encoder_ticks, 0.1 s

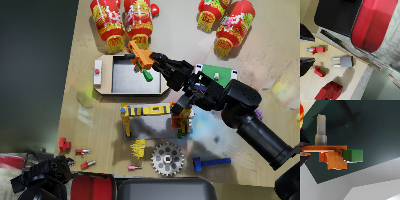R joints -25 -33 50 -85 22 -25 -5, 502 7 286, 55 83 9, 38 -34 86, 10. L joints 47 42 -2 -138 144 -47 63, 174 291 89, 8 -20 -98, 94 35 1, 29. Camera 155 20 1162, 24 0 -97, 0 -100 0
1764,1675,2618,1082,2303,1766,1986,10,2586,2530,2030,472,3682,1508,2760,29

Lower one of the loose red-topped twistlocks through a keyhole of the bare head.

1764,1675,2618,1082,2303,1766,1986,0,2559,2521,2001,510,3682,1522,2743,30
